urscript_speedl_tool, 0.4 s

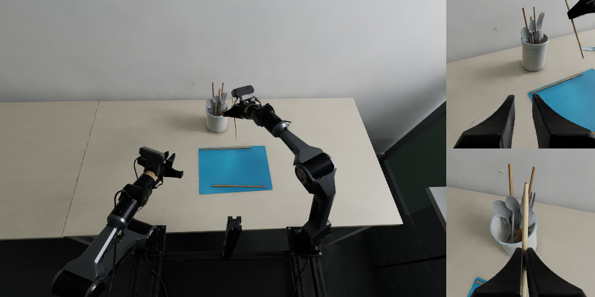R 68 808 669, -37 65 66, 92 15 37, 4. L -175 801 436, 31 42 86, 94 0 -34, 18. Camera 1046, 2 86 51, 100 -2 0

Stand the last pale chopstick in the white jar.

speedl(in_tool([0.138, -0.060, 0.011, 0.12, 0.61, -0.36]), a=5) # right
rq_move(255) # right
speedl(in_tool([0.000, 0.000, 0.000, 0.00, 0.00, 0.00]), a=5) # left
rq_move(207) # left
